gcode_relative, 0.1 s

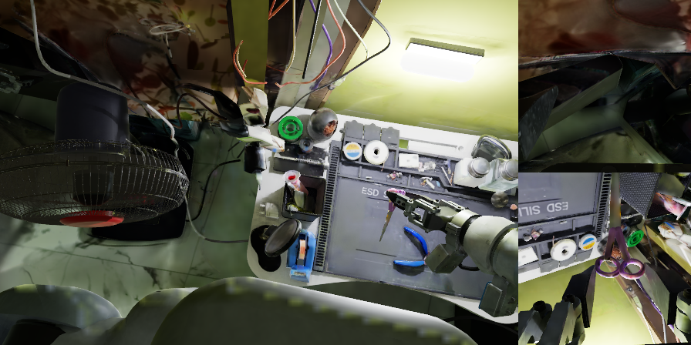R 309 -173 182, 41 56 -72, -25 83 51, 43. L 424 564 161, 50 -30 -82, -51 -86 0, 101. Camera 107 36 974, 23 5 -97, 21 -98 0

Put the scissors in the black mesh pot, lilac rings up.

T1 G91 G1 X-0.1 Y8.3 Z4.6 A1.2 B-2.7 C2.8 S0.0
